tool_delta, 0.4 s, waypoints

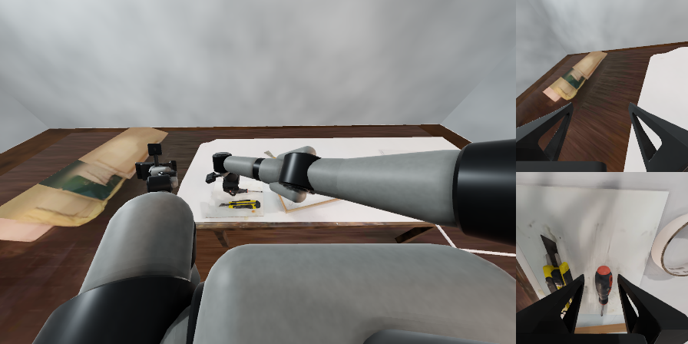R -126 562 421, -1 100 -1, -3 1 100, 52. L -452 436 463, -56 35 75, 82 34 45, 89. Base. Camera 593, -1 72 69, 100 2 0

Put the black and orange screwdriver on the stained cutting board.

R493480431497502499501 L500500500500500500501 B500500500
